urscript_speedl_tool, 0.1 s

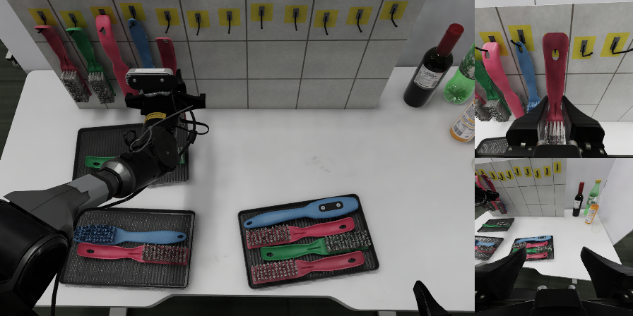R 285 595 99, -13 48 87, 99 10 10, 99. L -150 628 504, 1 25 97, 100 3 -2, 23. Camera 853, -3 89 46, 100 3 0

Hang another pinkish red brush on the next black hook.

speedl(in_tool([0.000, 0.000, 0.000, 0.00, 0.00, 0.00]), a=5) # right
rq_move(0) # right
speedl(in_tool([0.001, -0.002, 0.010, -0.01, 0.03, -0.01]), a=5) # left
rq_move(255) # left
